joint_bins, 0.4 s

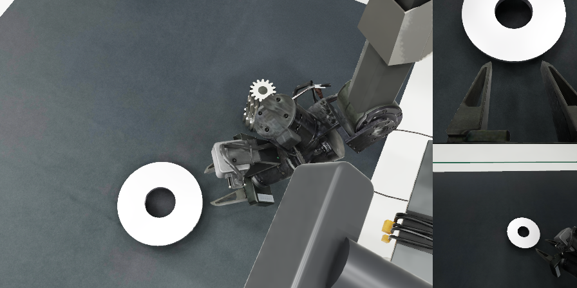R joints 42 89 -26 -47 -13 -14, 321 222 77, 62 46 -64, 60 -80 0, 44. Camera 253 363 659, 15 -33 -93, -90 -43 0

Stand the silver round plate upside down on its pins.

done
